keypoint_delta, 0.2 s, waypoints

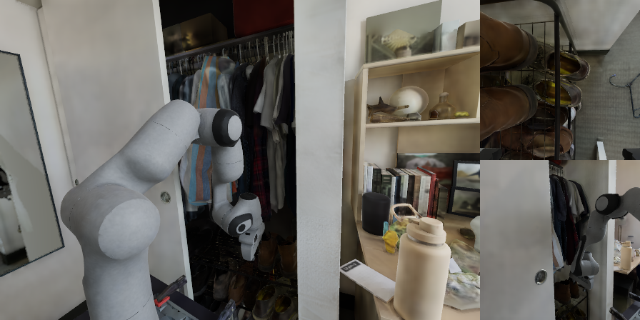R 40 550 801, 8 98 20, -40 22 -89, 78. Camera 490, -1 17 99, 100 6 0

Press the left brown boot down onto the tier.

R483491460502495507502501509
